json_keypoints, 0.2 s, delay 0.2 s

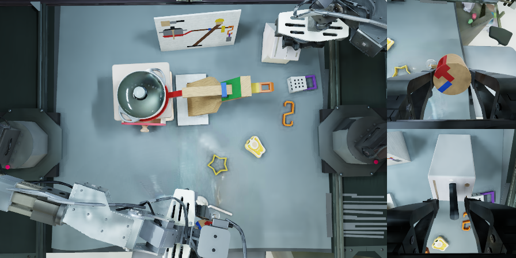R 237 -254 159, 3 5 -100, -7 -100 -5, 35. L -187 -30 239, -28 -58 -77, -96 16 22, 45. Camera 0 2 848, 5 -1 -100, -1 -100 1
{"right": {"points": [233.8, -259.8, 278.5, 238.8, -226.7, 160.0, 235.1, -281.8, 157.4]}, "left": {"points": [-154.4, 39.2, 330.9, -218.5, -24.7, 245.8, -156.5, -35.2, 231.4]}}

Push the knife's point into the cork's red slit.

{"right": {"points": [233.7, -259.8, 278.5, 237.6, -244.4, 159.1, 236.2, -264.3, 158.2]}, "left": {"points": [-151.2, 38.0, 342.2, -194.6, -32.6, 254.8, -175.4, -36.0, 250.3]}}
